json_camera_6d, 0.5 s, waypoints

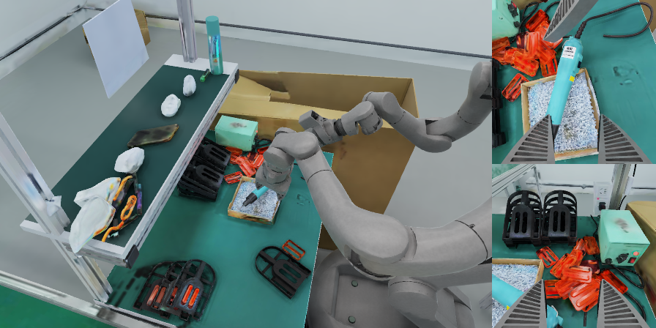R 118 -44 1256, -75 30 59, 25 -70 67, 77. L 78 92 1142, -4 40 92, 88 45 -16, 67. Camera 983, 0 -70 -72
{"right": {"position": [0.118, -0.044, 1.256], "rotation": [-0.612, -0.651, -0.449, 0.253, -0.699, 0.668], "gripper": 0.077}, "left": {"position": [0.078, 0.092, 1.142], "rotation": [0.478, -0.799, 0.364, 0.878, 0.452, -0.159], "gripper": 0.067}}

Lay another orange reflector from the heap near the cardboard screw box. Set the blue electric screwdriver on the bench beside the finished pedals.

{"right": {"position": [0.069, -0.036, 1.291], "rotation": [-0.585, -0.722, -0.369, 0.402, -0.653, 0.642], "gripper": 0.078}, "left": {"position": [0.067, 0.056, 1.174], "rotation": [0.664, -0.656, 0.358, 0.747, 0.583, -0.319], "gripper": 0.068}}
